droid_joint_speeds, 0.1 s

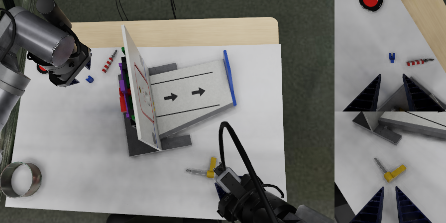R joints 9 -72 55 -108 -14 2 -69, 144 -236 42, 37 52 -77, 73 -67 -10, 25. L joints -44 12 -21 -68 16 93 7, 425 147 90, 10 14 -98, 81 -59 0, 45. Camera 155 -203 856, 21 13 -97, 3 -99 -13

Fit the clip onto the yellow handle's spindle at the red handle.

[-0.43, -0.09, 0.41, 0.17, 0.00, -0.24, 0.04, 0.68, 0.00, 0.00, 0.00, 0.00, 0.00, 0.00, 0.00, 0.57]
